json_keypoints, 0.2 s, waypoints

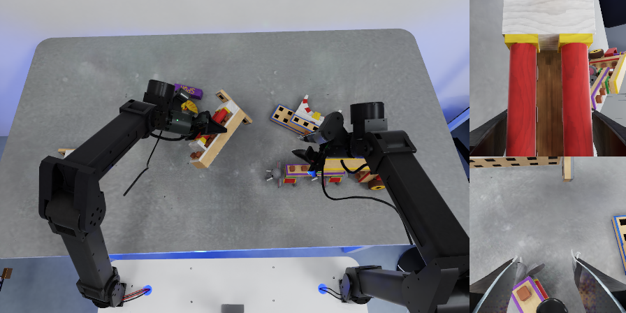R 334 -176 171, 34 65 -68, 83 -54 -11, 46. L 401 37 128, 4 -86 -51, -29 -50 82, 63. Camera 5 -8 847, 41 0 -91, -1 -100 0
{"right": {"points": [293.2, -254.4, 252.0, 306.4, -158.0, 174.5, 361.0, -193.6, 167.3]}, "left": {"points": [396.0, 140.5, 188.8, 388.5, 16.6, 161.7, 412.7, 58.0, 93.6]}}

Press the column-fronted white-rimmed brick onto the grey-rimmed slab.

{"right": {"points": [293.1, -254.3, 252.2, 306.4, -158.0, 174.5, 360.8, -193.4, 167.4]}, "left": {"points": [398.1, 135.8, 190.8, 400.4, 21.9, 147.6, 405.0, 43.4, 111.6]}}
